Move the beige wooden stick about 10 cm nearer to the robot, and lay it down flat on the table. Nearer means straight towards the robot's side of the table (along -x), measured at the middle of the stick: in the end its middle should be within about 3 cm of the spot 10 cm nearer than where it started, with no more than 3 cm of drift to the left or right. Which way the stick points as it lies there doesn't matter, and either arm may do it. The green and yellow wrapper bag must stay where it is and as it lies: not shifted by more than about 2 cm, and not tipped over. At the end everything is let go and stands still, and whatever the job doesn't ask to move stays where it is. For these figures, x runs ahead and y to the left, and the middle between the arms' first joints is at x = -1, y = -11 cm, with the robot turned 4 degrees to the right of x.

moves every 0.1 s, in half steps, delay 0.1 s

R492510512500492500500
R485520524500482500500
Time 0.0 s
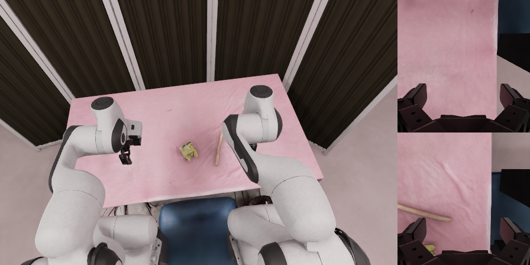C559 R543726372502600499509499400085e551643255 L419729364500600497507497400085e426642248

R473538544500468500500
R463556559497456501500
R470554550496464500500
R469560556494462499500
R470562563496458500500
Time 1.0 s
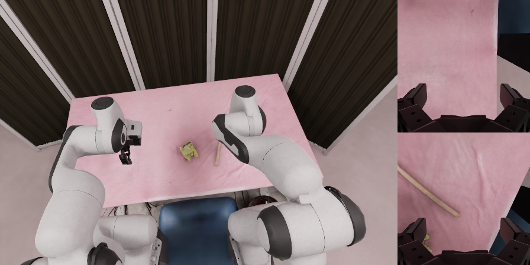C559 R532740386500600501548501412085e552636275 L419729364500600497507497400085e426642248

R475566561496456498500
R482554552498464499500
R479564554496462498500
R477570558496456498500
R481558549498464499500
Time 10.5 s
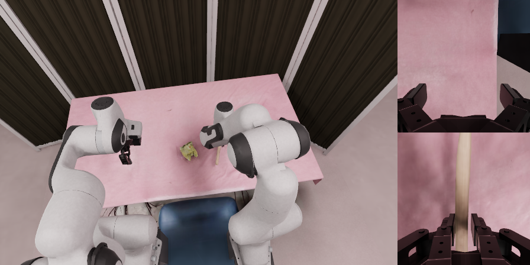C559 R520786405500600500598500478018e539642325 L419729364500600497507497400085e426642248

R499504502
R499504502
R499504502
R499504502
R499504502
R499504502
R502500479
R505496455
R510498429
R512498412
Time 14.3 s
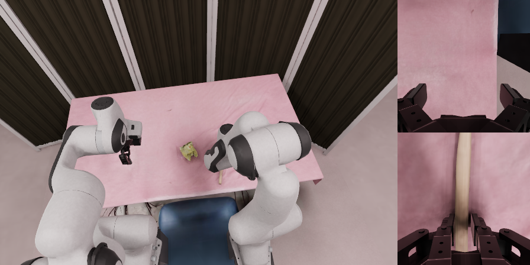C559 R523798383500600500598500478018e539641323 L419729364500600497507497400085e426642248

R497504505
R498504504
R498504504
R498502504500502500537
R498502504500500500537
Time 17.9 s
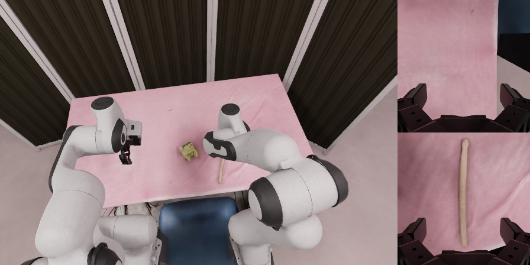C559 R522764384500600500597500478085e548634291 L419729364500600497507497400085e426642248

hold
hold
hold
hold
hold
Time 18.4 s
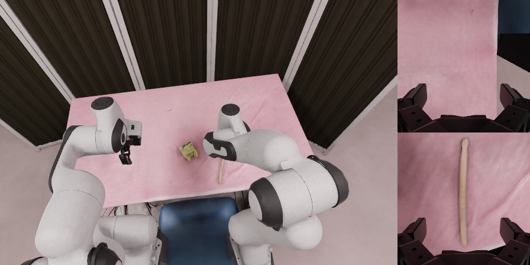C559 R522764384500600500597500478085e549634291 L419729364500600497507497400085e426642248

hold
hold
hold
hold
hold
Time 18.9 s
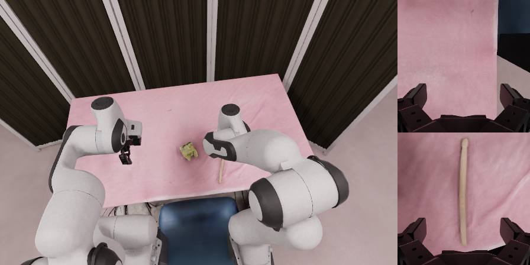C559 R522764384500600500597500478085e549634290 L419729364500600497507497400085e426642248

done
